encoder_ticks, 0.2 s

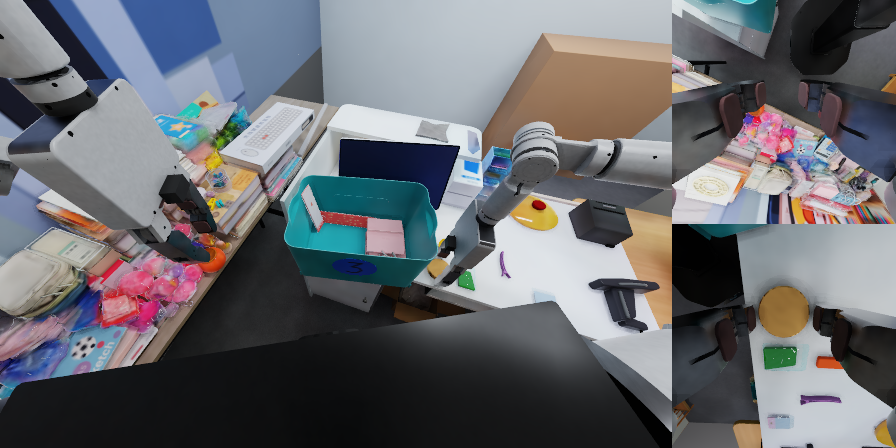R joints 0 34 -11 -110 87 80 -10, 326 -421 23, -1 0 -100, 89 -46 -1, 97. L joints -22 79 -33 -97 -120 121 -10, 331 233 345, 0 1 -100, -100 4 0, 60. Torso joints 264. Base. Head -9 54. Camera 62 -10 741, 57 -8 -81, -14 -99 0
2049,2439,1925,796,3038,2959,1936,97,1801,2943,1678,946,680,3427,1936,60,264,0,0,2048,1951,2667

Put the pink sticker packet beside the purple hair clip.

2085,2432,1942,788,3074,2998,1936,97,1801,2943,1678,946,680,3427,1936,60,264,0,0,2048,1951,2666
